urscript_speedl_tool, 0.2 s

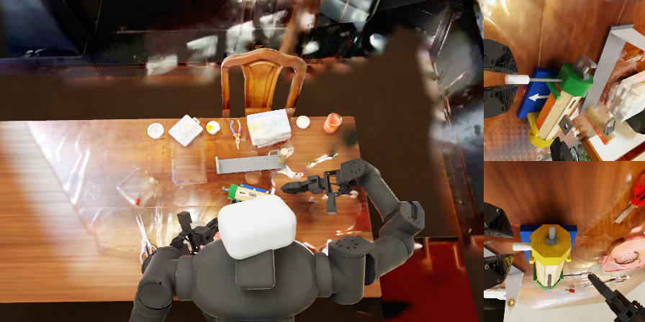R 180 1246 306, -88 48 -3, -48 -87 13, 21. L -74 1264 186, 62 54 57, 74 -64 -20, 13. Camera 1325, 0 94 33, 100 0 0

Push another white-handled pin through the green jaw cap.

speedl(in_tool([0.000, 0.000, 0.000, 0.00, 0.00, 0.00]), a=5) # right
rq_move(195) # right
speedl(in_tool([0.016, -0.002, 0.014, 0.00, 0.00, 0.00]), a=5) # left
rq_move(255) # left
